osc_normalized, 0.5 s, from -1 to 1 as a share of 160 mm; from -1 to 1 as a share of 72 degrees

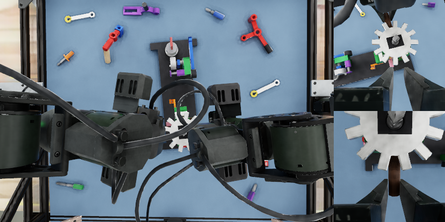R -47 -87 210, -2 24 -97, 99 10 0, 13. L -42 45 286, -9 -50 -86, -99 17 1, 13. Camera 4 2 697, -2 3 -100, 0 -100 -3

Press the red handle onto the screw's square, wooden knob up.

[-0.002, 0.000, -0.005, -0.002, -0.001, 0.002, 0.30, 0.000, 0.000, 0.000, 0.000, 0.000, 0.000, 0.71]
